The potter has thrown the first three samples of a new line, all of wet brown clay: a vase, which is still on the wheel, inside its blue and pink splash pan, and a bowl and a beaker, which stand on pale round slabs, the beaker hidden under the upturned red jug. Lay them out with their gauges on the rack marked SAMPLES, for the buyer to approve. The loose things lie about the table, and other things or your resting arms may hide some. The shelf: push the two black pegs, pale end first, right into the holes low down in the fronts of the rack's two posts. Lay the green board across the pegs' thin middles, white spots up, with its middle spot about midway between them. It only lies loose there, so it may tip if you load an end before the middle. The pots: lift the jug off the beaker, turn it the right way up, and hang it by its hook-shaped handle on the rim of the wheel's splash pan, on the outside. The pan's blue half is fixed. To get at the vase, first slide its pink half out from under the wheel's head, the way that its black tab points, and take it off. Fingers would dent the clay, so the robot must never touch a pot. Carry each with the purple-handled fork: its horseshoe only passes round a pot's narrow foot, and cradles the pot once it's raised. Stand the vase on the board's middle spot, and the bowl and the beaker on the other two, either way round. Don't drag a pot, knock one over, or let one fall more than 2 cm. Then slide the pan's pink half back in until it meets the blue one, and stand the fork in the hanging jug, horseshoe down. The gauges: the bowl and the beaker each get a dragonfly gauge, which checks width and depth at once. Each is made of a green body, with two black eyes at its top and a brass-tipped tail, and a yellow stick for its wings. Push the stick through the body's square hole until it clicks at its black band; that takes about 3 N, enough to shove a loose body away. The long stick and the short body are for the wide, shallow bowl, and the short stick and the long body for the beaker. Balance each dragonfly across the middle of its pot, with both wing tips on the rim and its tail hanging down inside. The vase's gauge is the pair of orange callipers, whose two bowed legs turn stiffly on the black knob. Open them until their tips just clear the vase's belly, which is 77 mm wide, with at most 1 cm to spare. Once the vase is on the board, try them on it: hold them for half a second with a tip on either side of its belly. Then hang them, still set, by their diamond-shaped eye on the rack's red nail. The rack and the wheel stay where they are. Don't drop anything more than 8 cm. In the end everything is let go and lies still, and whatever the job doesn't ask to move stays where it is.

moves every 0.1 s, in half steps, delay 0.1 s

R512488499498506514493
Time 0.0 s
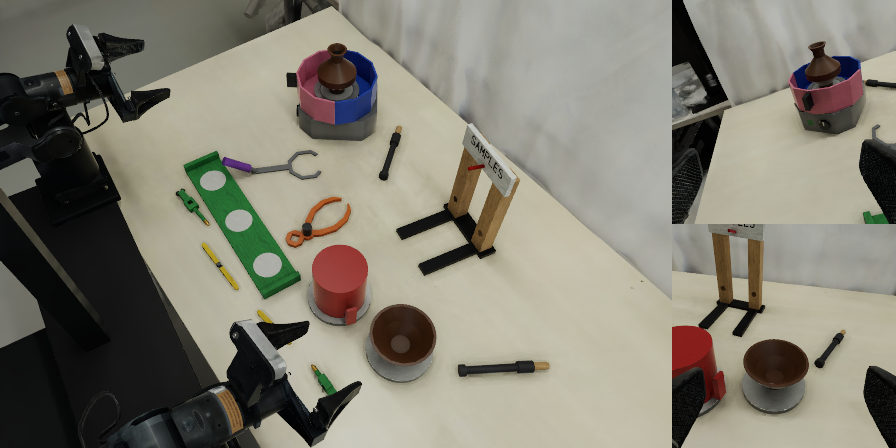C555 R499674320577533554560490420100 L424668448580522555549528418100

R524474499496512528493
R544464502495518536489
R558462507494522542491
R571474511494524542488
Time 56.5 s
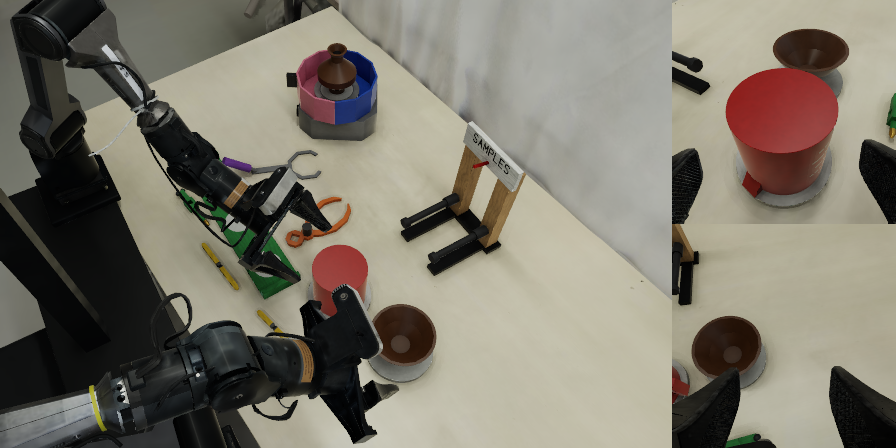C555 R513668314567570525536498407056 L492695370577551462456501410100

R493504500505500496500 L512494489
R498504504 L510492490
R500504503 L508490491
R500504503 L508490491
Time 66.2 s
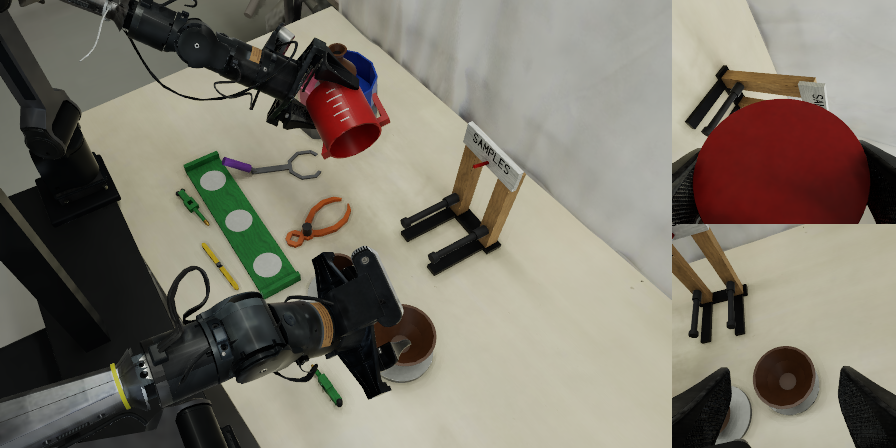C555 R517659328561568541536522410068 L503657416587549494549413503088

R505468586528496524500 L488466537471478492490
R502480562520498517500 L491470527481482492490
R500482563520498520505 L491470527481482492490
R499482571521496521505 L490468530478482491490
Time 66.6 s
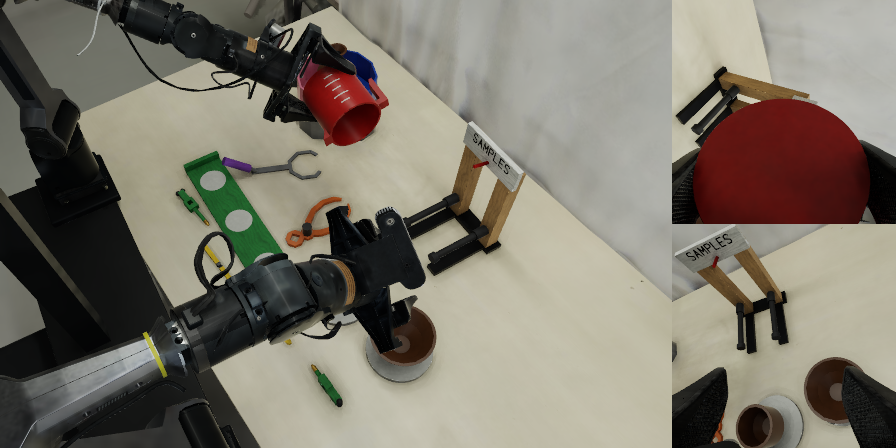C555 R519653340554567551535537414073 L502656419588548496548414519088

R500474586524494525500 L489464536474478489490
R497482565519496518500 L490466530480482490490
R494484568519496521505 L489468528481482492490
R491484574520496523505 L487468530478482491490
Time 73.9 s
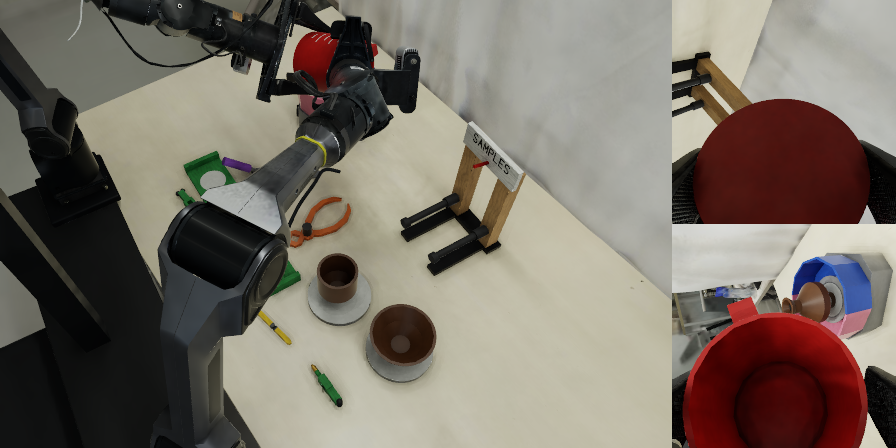C555 R505647424496550586495586450098 L497651430590544503530435570088

R500494500502500499460 L499482508504498495490
R502498499500500497460 L500478513502496493490
R502498499500500497460 L500478510502496493490
R502498499500500497460 L500480510502496493490
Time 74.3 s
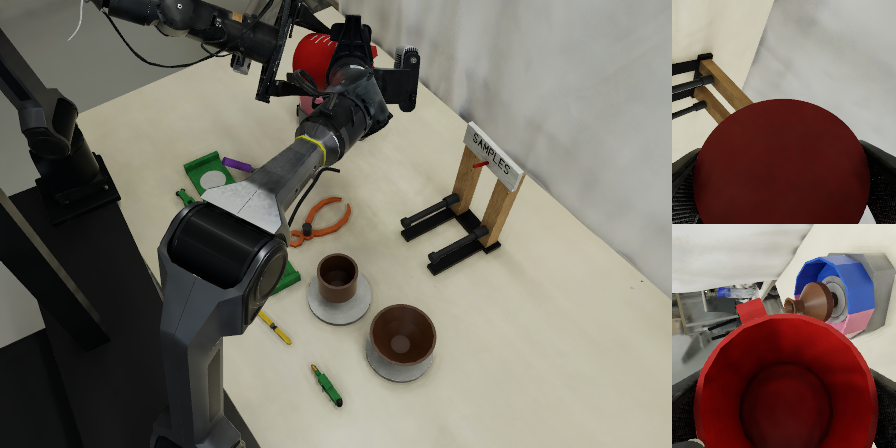C555 R505647424496550587495587450088 L497651430589545502531435570088

L500478510501496494490
L501478512502496493490
L500480510500496493490
L500480510500496493490
L500480510502496493490
L500480510502496493490
L500478510500496493490
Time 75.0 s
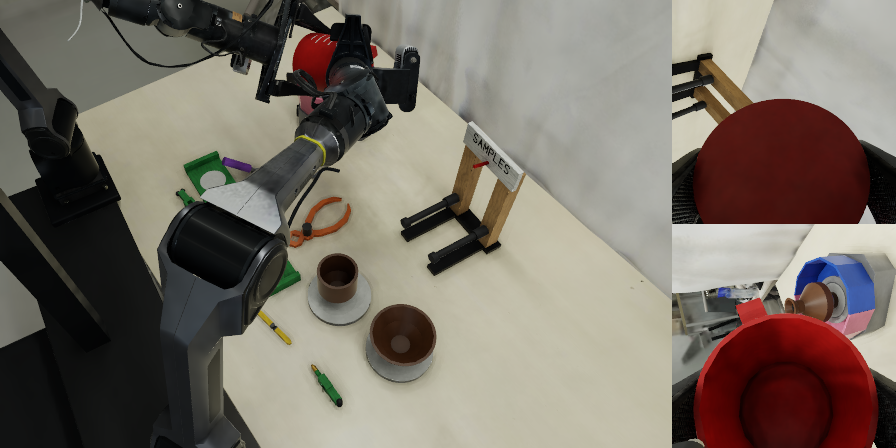C555 R505647424496549587495587450088 L497651430589545502531435569088

L500480513500494493490
L500480513501494494490
L500480510501496494490
L500480510500496493490
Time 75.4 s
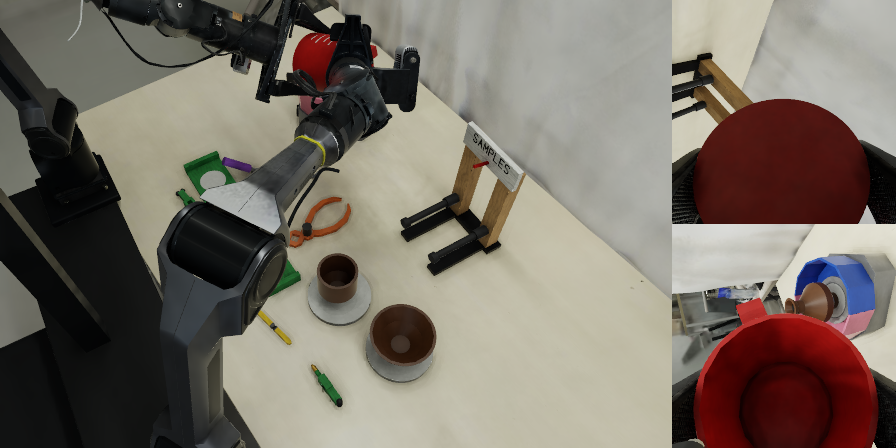C555 R505647424496549587495587450088 L497651430589545502531435569088

L500480510500496493490
L500480510501496494490
L500480510501496494514
L500480510500496493512
L500480510500494493510
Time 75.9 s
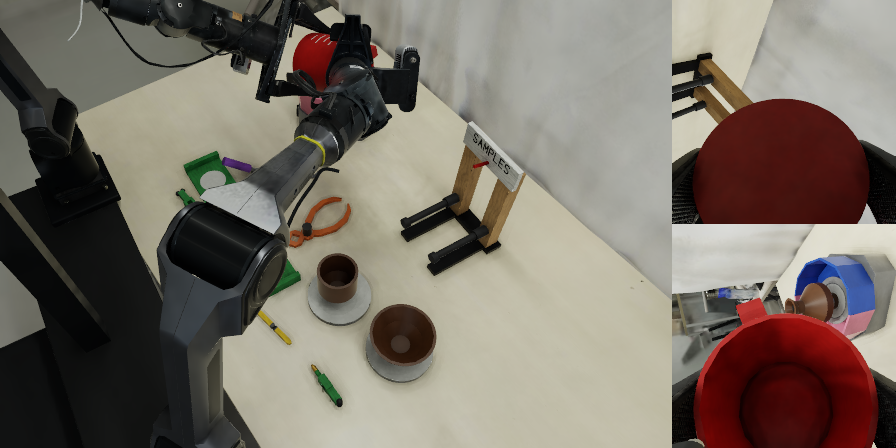C555 R505647424496550587496587450088 L497651430589545502531435569093

R500494500 L500482510501496494500
R500494500 L500482510501496494500
R498494501 L500484510504496495500
R497494500 L476470508504498495500
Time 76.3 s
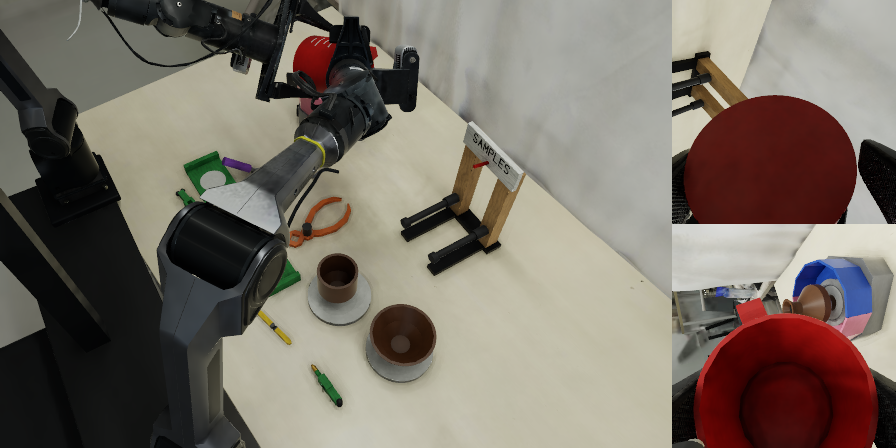C555 R505647424496550587498587450088 L497650430590544503530435570099

R497494500 L453458508502498493500
R498494501 L429458516513500498500
R497496500 L419468526525500503500
L433482528526500505500
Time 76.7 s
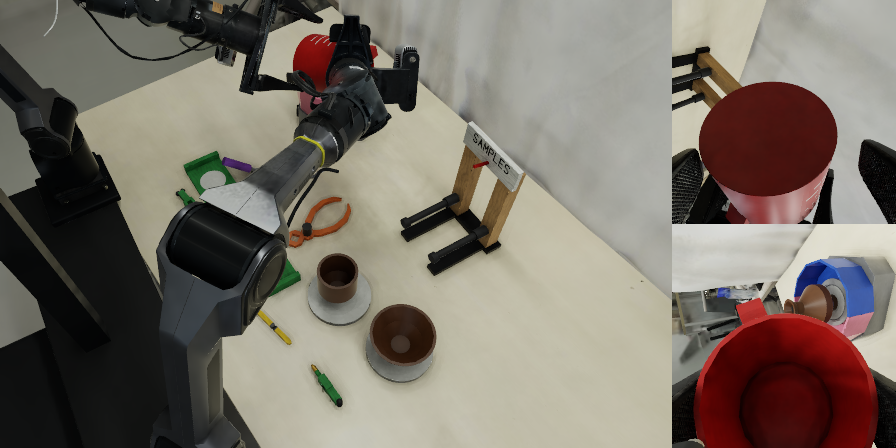C555 R505647424497550587497587450088 L490645430591542502530433568099

L441498532535502506495
R497496500 L445508537540506510495
R497496500 L446512538546508511495
R497496500 L449512539550510513500
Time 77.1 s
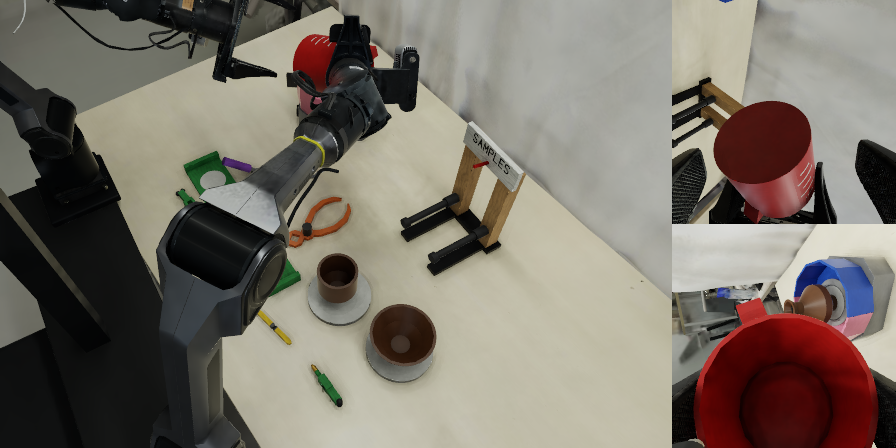C555 R505647424497550587497587450088 L480644436589545509534422553094

R499504506497492490490 L452516536551512514500
R501510512493484475490 L451518535549512515500
R500518517491478464490 L451518532549512515494
R499528521487474460490 L451520532548512517494
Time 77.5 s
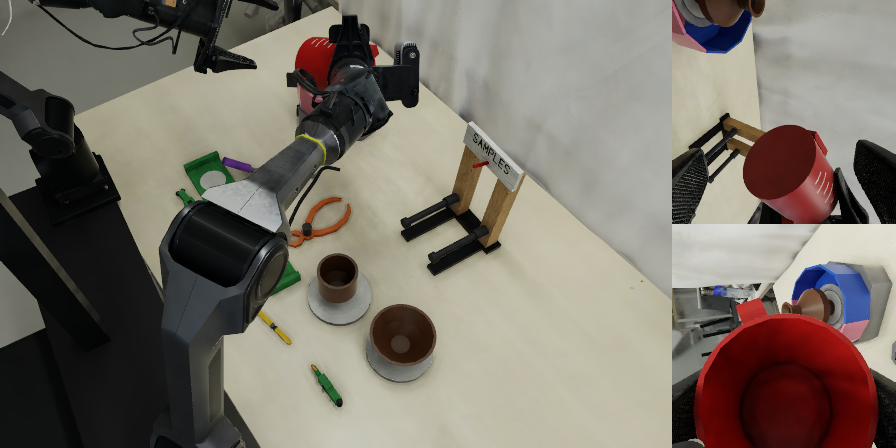C555 R506648425497551586506586449088 L472645441587548515542414529091

R494532522487472460490 L450520530549512518494
R493534523487472460490 L450520530549514518500
R497532522488474461490 L451522527547514519500
R498530524490474460490 L451522527547514519500
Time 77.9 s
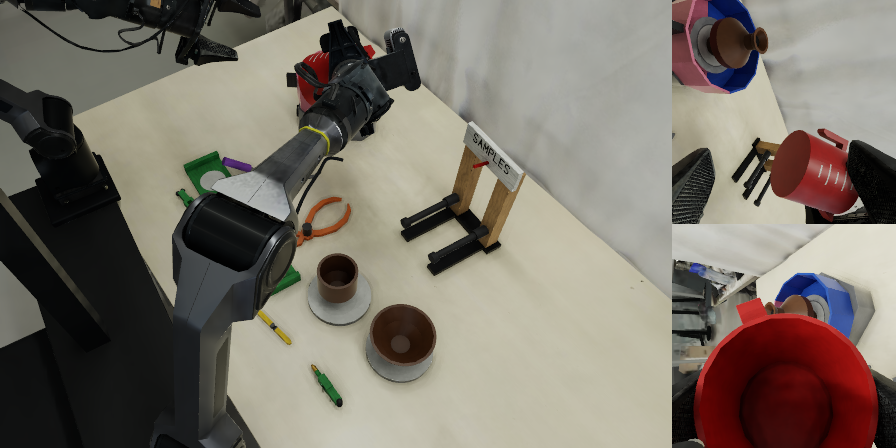C555 R507653428498558582533577446088 L465648446583551521552414503084

R500528523490474460490 L450524523544514522495
R501528524489474458490 L450524523544514522495
R503528523489474458490 L449524521545514523494
R503528523489474458490 L449526521545516523500
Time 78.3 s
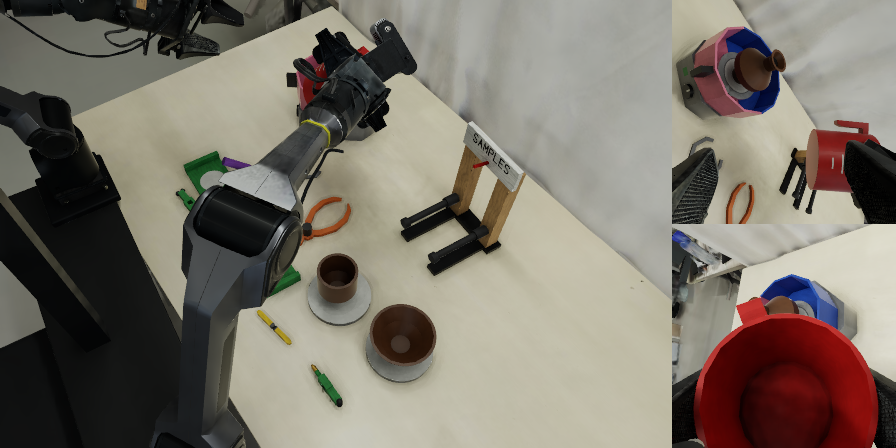C555 R507659431500563578557564448088 L457651449579554527560423479079

R501528522490474460490 L450526520544516525500
R501526522490474460490 L449528519542516526500
R503526523490474460490 L451528515539516525494
R504524522489474458490 L451528515541516527494
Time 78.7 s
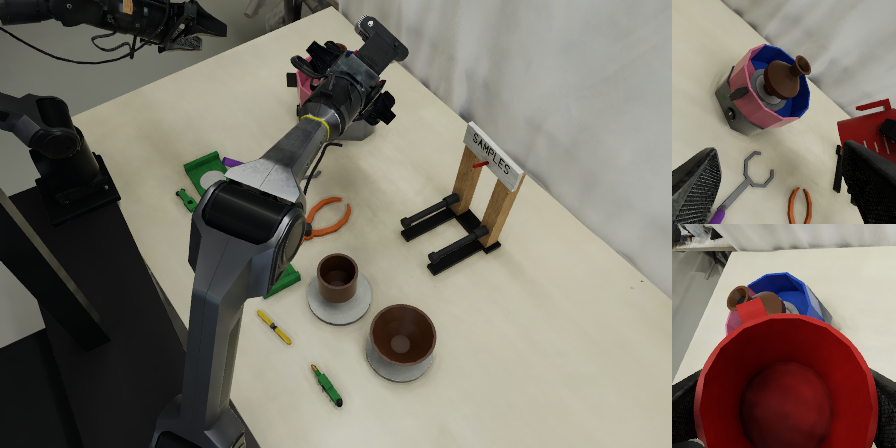C555 R508664434504567574577546455088 L449655452575557533566439456075

R504524522489474458490 L450528513541516527495
R504524522487472460490 L450530513539516528500
R504526525488474461490 L450530513539518528495
R505526526490474460490 L450532513539518531500
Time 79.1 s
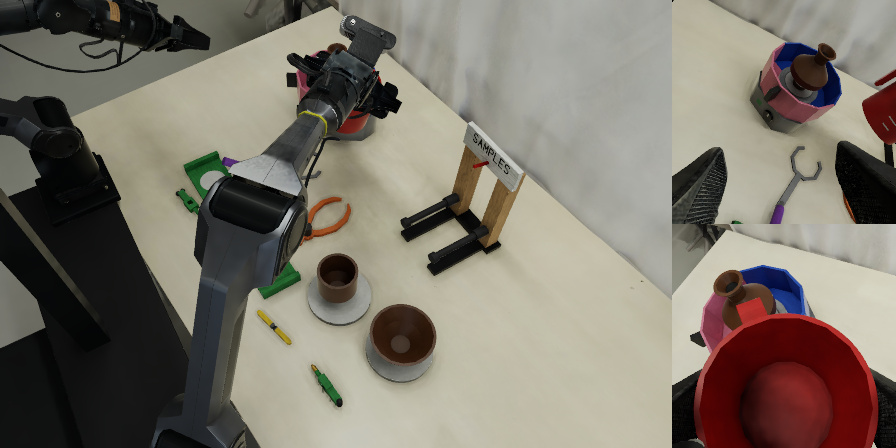C555 R509668437508570570591524466088 L441659454570560539568461439068

R502532529492478466490 L453530508535518529500
R499532528495480471490 L461528505527514525500
R496528528499486478490 L465526504523512523500
R497512522502492486490 L478518504515508514500
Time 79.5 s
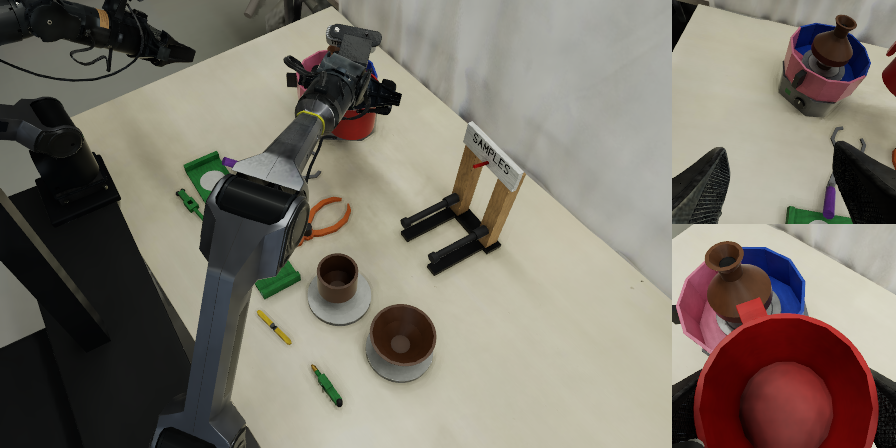C555 R509675440511573567597505478088 L434663455565563543566482427065

R500504520504496492490 L481518502511506512494
R500498517505498496490 L483516500508506511494
R500500517505500496490 L483518498506506511500
R499502516 L483520498507506512500
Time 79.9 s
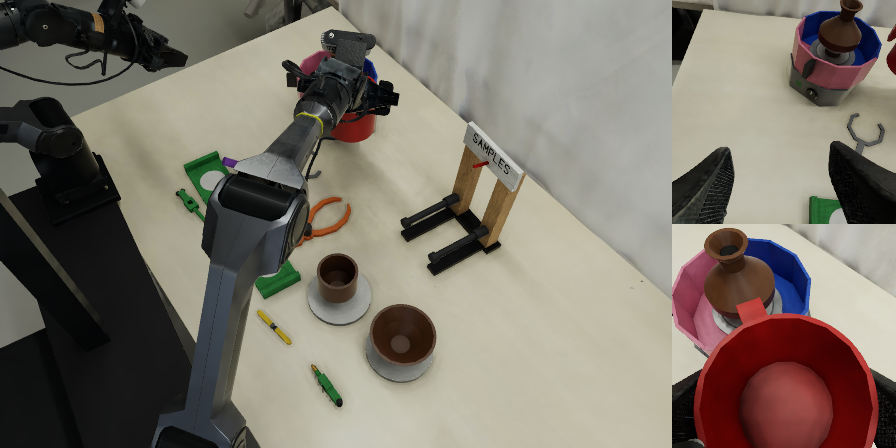C555 R509678442512573567598501481088 L431665456562564545563492423060

R498504517 L485518496506506511500
R498504517 L485518496504504509500
R499502516 L486516498506504508500
R500496513 L490512500505502506500
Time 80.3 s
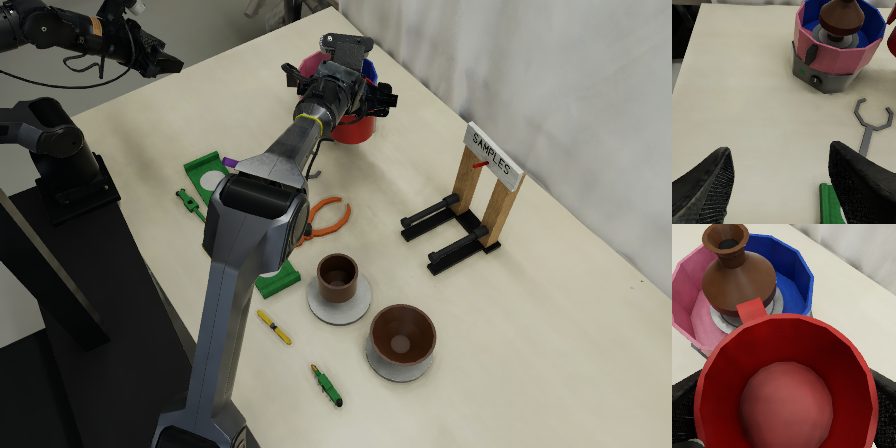C555 R509681443513573567598500481088 L429667455561566544561498421060

R500492510 L493508500
R500488510 L494506502
R500490510 L496506501
R500490510 L497504500
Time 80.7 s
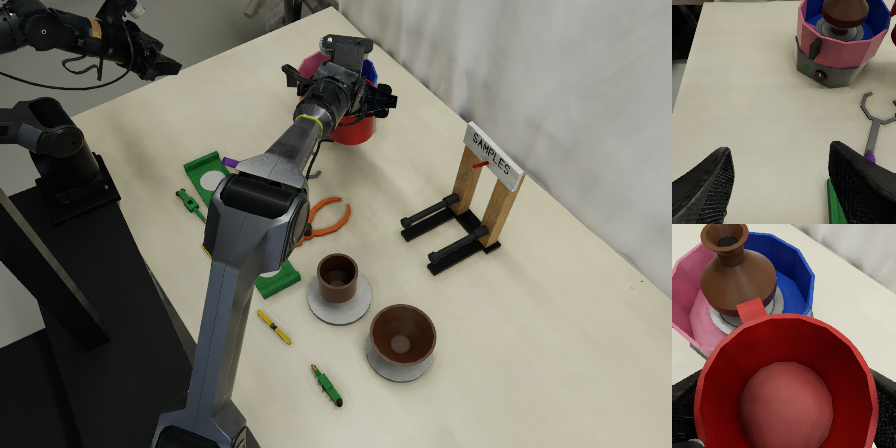C555 R509681443513573567598500481088 L428668455559567546560501420060

R500488510 L497504500
R500488510 L497504500
R500490510 L497504500
R499490508 L497504500
R499492508 L497504500
R499492508 L497504500
R499492508
R499492508
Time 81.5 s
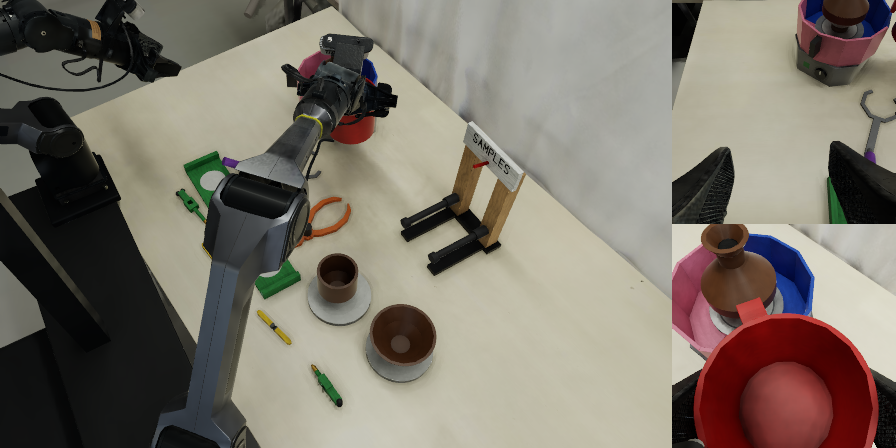C555 R509681443513573567598500481088 L428669455559567545560501420060

R499492508
R500492507
R501494504
R501496502
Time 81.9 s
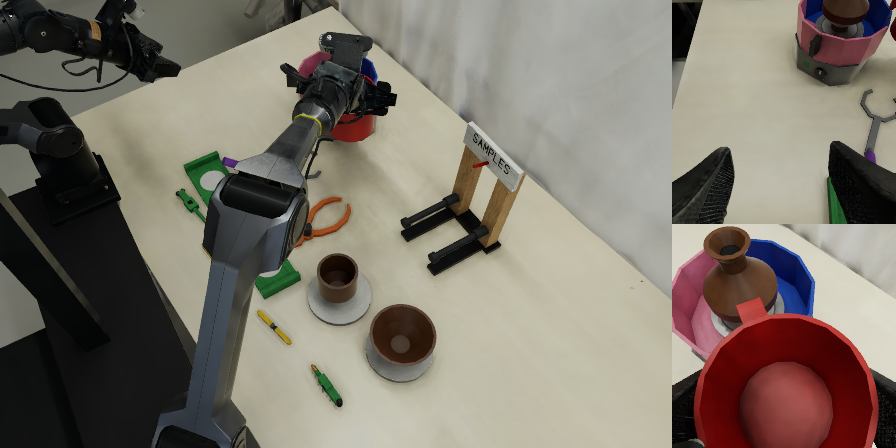C555 R509680444513572568598500481088 L428669455559567545560501420060

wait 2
R500510503
R500524503499502498490
R500532503
R498538501496502498490
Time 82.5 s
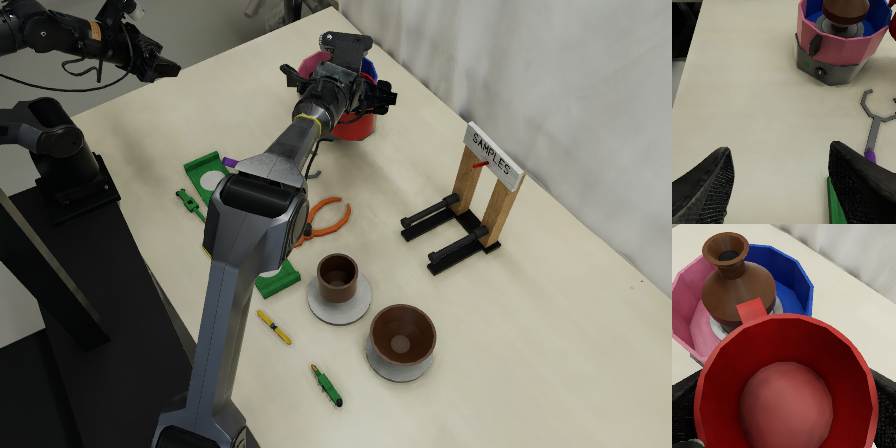C555 R509681445514571569598500480088 L428669455559567545560501420060

R500536500
R499530498
R500528497
R502530499
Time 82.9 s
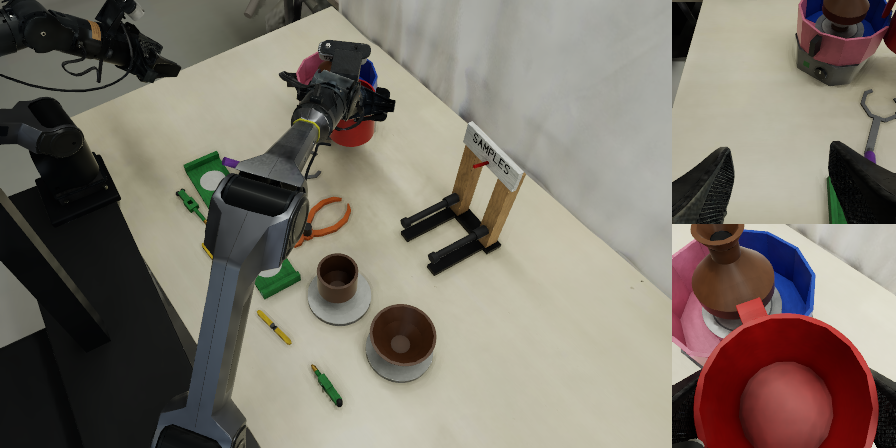C555 R509685445515572568598498480088 L428669455559567545560501420060

R502534499499500498490
R502536499
R502534499
R499530498
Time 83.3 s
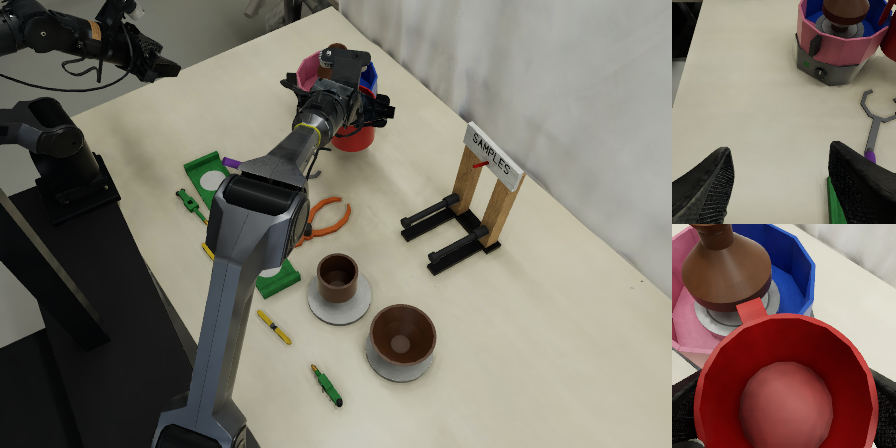C555 R509689446516572568598498479088 L428669455559567545560501420060

R499526498
R498524497
R498524497
R498524497
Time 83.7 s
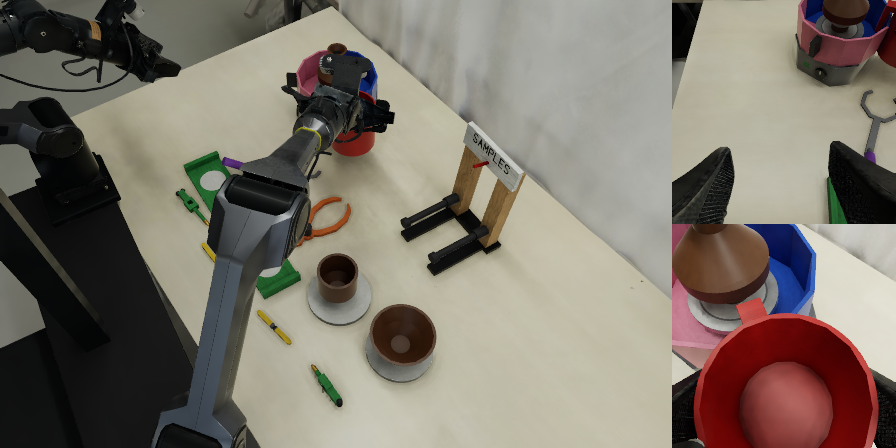C555 R510692446516571568598498479088 L428669455559567545560501420060

R498520497
R498516497
R498512497
R498508497
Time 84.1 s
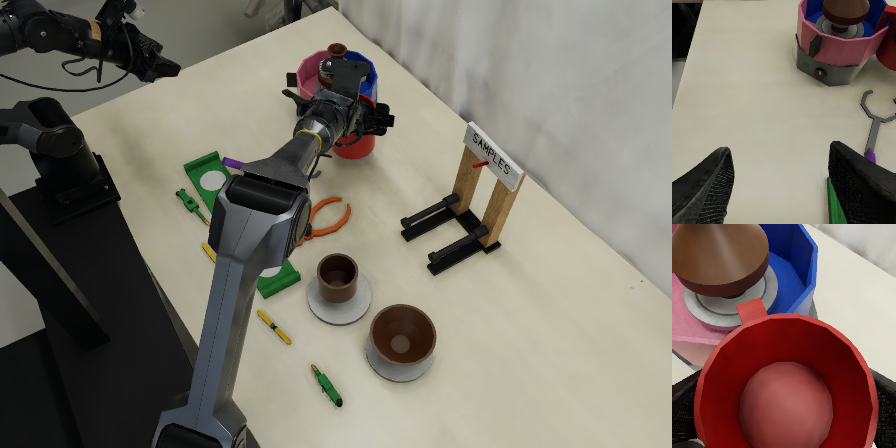C555 R510694446517571568598497479088 L428669455559567545560501420060

R498506497
R499506498
R499504498
hold
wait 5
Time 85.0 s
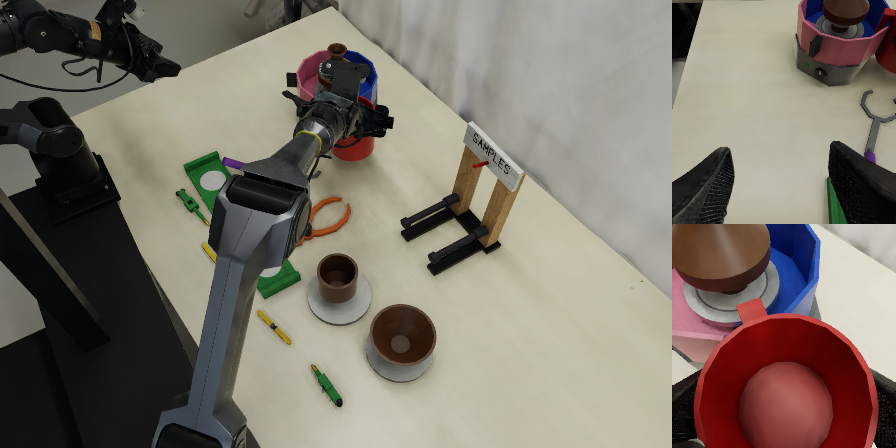C555 R509695445516572568598497479088 L428669455559567545560501420060

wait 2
R500500500500500497514
R500500500500500497512
R500498500502500499510
hold
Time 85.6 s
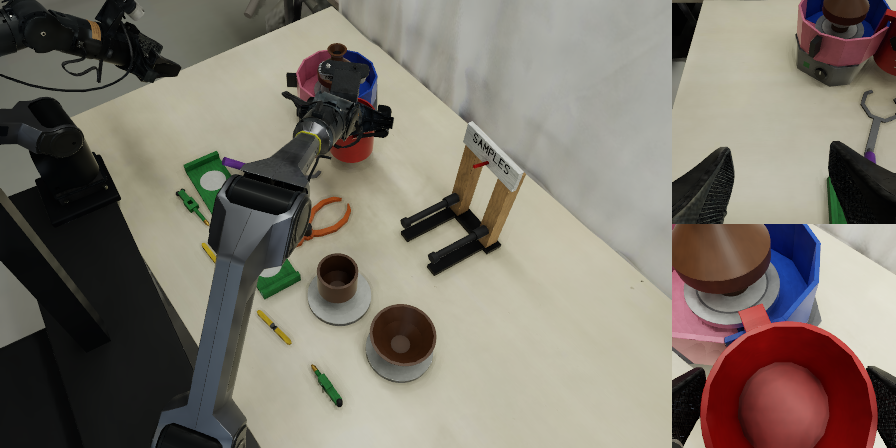C555 R509695446516571568598497479098 L428669455559567545560501420060

R499502496
R499502496
R498474481500500497500
R497446467505500496500
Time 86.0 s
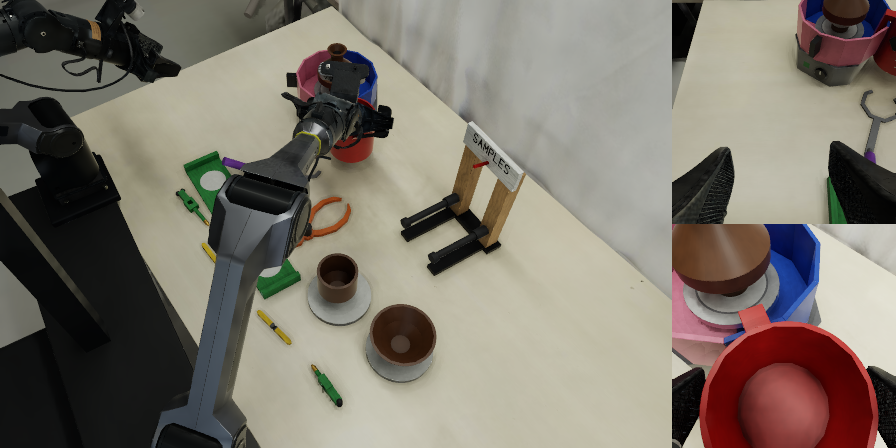C555 R509695445517571568598497479099 L428669455559567545560501420060

R486440448502504499496
R477448437498508501500
R470464427495512506500
R477484447495508504500
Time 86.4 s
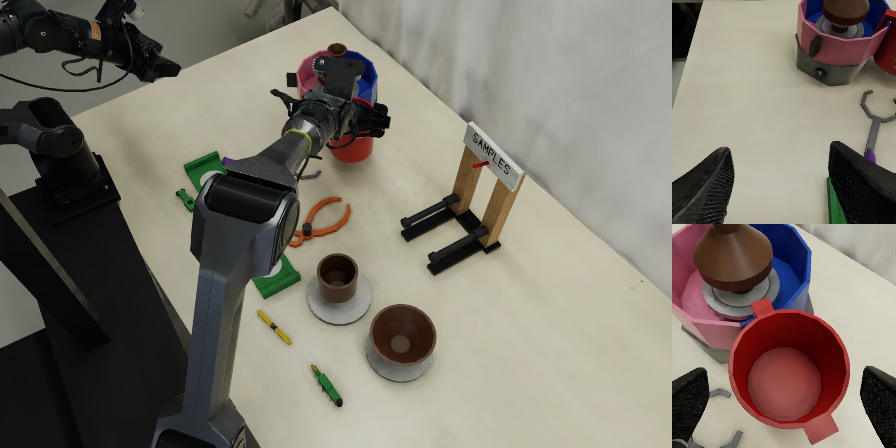C555 R507686437518571568597498477096 L428669455559567545560501420060

R475502447492512506490
R473516438486518508490
R467522427484522512495
R474518439486518508500
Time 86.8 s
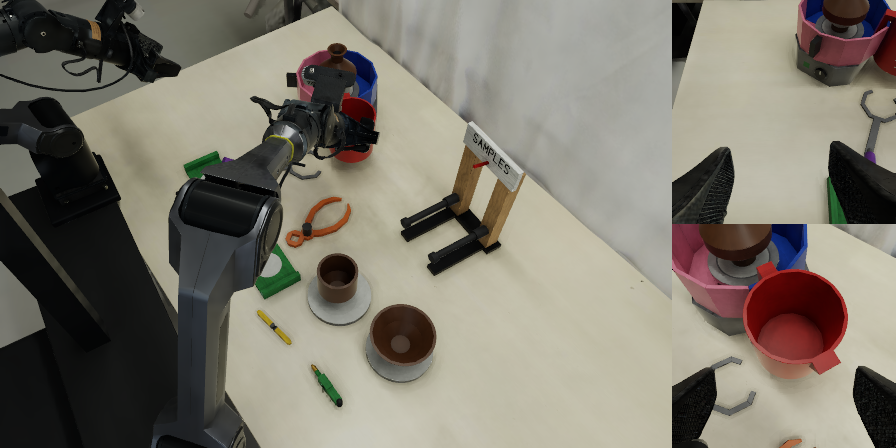C555 R502685427520575564595500469086 L428669455559567545560501420060

R473520435484520509490
R470524427483524510491
R467526417481528512500
R478520439486520508500
